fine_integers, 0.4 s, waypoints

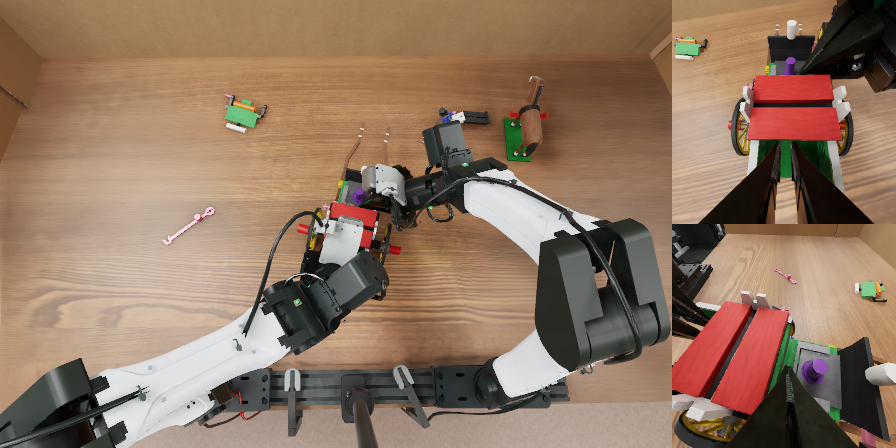R 324 -31 113, 2 82 -57, 100 -3 0, 0. L 237 17 126, 68 -17 -71, -25 -97 -1, 13. Camera 59 26 791, 32 0 -95, -2 -100 0
32433,-3142,11293,-16688,-16245,-8634,0,23720,1666,12563,28049,-3543,11497,1296

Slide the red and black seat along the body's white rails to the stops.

32355,-3084,11363,-16628,-16258,-8696,0,23810,1560,12860,28018,-3344,11593,1170
